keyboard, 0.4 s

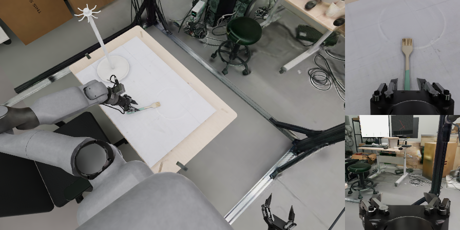R 463 858 -35, 52 26 81, 84 -1 -54, 88. L -201 956 449, 45 88 16, 33 0 -94, 40. Camera 997, 0 92 39, 100 0 0

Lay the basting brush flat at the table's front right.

L> f2 x1
